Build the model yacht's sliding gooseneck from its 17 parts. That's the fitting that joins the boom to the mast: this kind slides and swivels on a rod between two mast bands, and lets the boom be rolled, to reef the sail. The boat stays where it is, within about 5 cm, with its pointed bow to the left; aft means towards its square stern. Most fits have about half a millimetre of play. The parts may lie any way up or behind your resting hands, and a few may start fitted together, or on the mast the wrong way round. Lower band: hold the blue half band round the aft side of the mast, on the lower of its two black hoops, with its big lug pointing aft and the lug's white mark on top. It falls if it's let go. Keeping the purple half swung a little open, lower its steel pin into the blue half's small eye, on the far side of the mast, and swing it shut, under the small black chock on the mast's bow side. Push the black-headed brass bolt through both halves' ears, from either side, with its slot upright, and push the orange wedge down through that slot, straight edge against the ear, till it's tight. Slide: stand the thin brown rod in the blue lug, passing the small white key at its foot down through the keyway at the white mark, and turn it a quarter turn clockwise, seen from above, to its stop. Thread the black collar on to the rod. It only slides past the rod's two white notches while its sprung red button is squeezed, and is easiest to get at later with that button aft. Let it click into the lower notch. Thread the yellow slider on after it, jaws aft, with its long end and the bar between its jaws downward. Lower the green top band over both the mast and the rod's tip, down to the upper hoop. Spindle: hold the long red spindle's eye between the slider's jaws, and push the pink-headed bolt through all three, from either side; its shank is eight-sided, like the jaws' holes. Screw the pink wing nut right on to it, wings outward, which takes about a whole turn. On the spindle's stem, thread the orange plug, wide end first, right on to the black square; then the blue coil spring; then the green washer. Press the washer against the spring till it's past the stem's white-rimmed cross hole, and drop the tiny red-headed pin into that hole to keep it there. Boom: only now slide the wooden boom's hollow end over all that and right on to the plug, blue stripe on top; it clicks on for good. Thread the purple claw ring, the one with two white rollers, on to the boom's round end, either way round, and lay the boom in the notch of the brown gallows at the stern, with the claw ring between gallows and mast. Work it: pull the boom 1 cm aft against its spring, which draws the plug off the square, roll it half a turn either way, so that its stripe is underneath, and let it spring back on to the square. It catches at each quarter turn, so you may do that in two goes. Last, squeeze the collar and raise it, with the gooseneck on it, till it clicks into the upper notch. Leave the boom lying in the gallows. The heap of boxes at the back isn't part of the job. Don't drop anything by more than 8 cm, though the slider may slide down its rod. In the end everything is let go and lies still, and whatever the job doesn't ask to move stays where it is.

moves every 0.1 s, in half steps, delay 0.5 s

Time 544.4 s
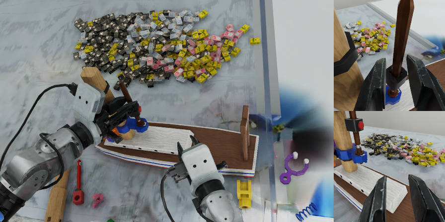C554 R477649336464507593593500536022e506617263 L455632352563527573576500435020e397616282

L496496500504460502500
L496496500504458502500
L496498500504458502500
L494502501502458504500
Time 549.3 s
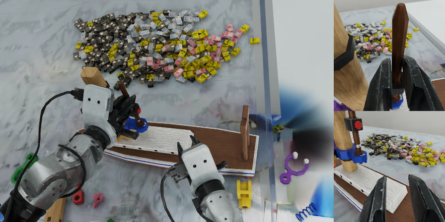C554 R477649336464507593593500536022e506617263 L455631354540526588591502458011e404620280

hold
hold
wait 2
L500502500500500502517
L500502500500500502517
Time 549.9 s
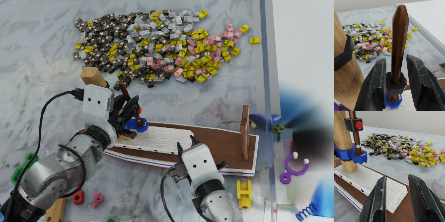C554 R477649336464507593593500536022e506617263 L456630354540526588591502458020e404620280

L500502500500500502511
hold
hold
hold
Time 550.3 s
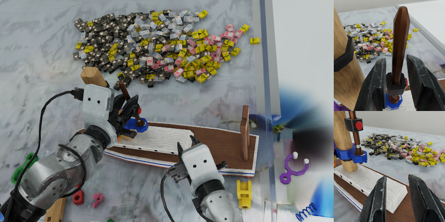C554 R477649336464507593593500536022e506617263 L455630354540526588591502458024e404620280

hold
hold
hold
hold
